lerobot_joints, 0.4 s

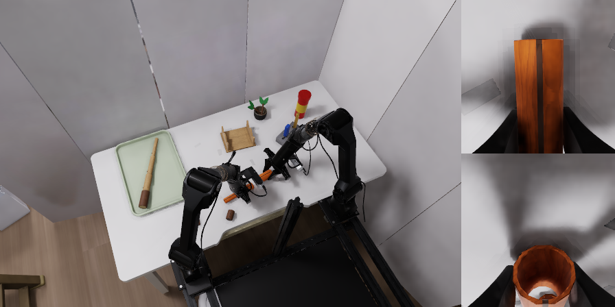R joints 15 113 -42 61 35 42, 246 -128 18, -6 50 -86, -99 -15 -1, 34. L joints -50 116 -57 -15 25 44, 217 13 15, 3 -22 -97, -99 -15 1, 27. Camera -333 279 1292, 49 -20 -85, -38 -92 -1
{"right_j1.pos": 14.8, "right_j2.pos": 112.7, "right_j3.pos": -42.5, "right_j4.pos": 60.6, "right_j5.pos": 34.6, "right_j6.pos": 41.7, "right_grip.pos": 34, "left_j1.pos": -49.6, "left_j2.pos": 115.9, "left_j3.pos": -56.7, "left_j4.pos": -14.7, "left_j5.pos": 24.8, "left_j6.pos": 44.4, "left_grip.pos": 27}

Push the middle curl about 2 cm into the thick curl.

{"right_j1.pos": 14.8, "right_j2.pos": 112.7, "right_j3.pos": -42.5, "right_j4.pos": 60.6, "right_j5.pos": 34.6, "right_j6.pos": 41.6, "right_grip.pos": 24, "left_j1.pos": -52.3, "left_j2.pos": 116.2, "left_j3.pos": -66.3, "left_j4.pos": -2.5, "left_j5.pos": 40.1, "left_j6.pos": 30.6, "left_grip.pos": 16}
